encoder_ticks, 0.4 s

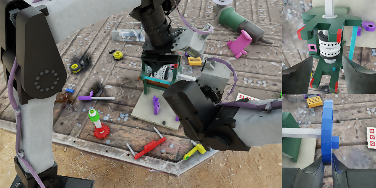R joints 59 91 39 9 64 42, 292 -89 92, 93 -19 -30, -21 -98 -4, 11. L joints -35 117 112 -69 11 68, 362 43 152, 11 -30 -95, -95 23 -18, 52. Camera -82 1 558, 61 15 -78, 15 -99 -8
2717,3089,2497,2149,2777,2529,11,1645,3380,3323,1258,2168,2824,52

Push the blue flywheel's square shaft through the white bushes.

2723,3084,2496,2149,2764,2525,0,1641,3366,3315,1256,2172,2819,51
